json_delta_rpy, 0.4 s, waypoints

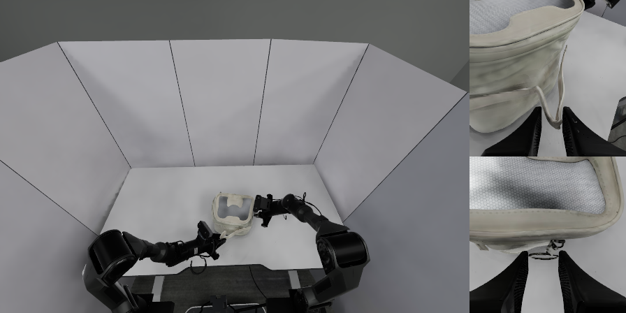R 328 -163 108, 30 48 -82, 94 -31 17, 28. L 221 1 86, 41 -77 -49, -82 -55 18, 20. Camera -89 -34 904, 70 -3 -71, -3 -100 1

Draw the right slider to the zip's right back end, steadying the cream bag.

{"right": {"position": {"x": 12.2, "y": -12.9, "z": 4.6}, "rotation": {"roll": -15.8, "pitch": -6.2, "yaw": 6.7}, "grip": 0.18}, "left": {"grip": 0.08}}
